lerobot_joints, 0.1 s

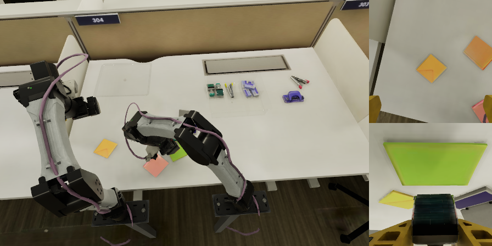R joints 57 125 96 -81 29 -53, 249 12 73, 24 -52 -82, 90 44 -1, 37. L joints 20 79 92 -79 2 6, 277 323 284, 40 10 -91, 24 -97 -1, 94. Camera -166 -19 870, 54 -2 -84, -7 -100 -2
{"right_j1.pos": 57.5, "right_j2.pos": 125.1, "right_j3.pos": 96.0, "right_j4.pos": -81.4, "right_j5.pos": 28.6, "right_j6.pos": -53.3, "right_grip.pos": 39, "left_j1.pos": 19.9, "left_j2.pos": 79.2, "left_j3.pos": 92.4, "left_j4.pos": -79.1, "left_j5.pos": 2.2, "left_j6.pos": 5.5, "left_grip.pos": 99}

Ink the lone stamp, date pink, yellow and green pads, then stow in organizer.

{"right_j1.pos": 56.9, "right_j2.pos": 126.2, "right_j3.pos": 94.4, "right_j4.pos": -77.4, "right_j5.pos": 28.8, "right_j6.pos": -53.4, "right_grip.pos": 21, "left_j1.pos": 19.9, "left_j2.pos": 79.2, "left_j3.pos": 92.4, "left_j4.pos": -79.1, "left_j5.pos": 2.2, "left_j6.pos": 5.5, "left_grip.pos": 100}
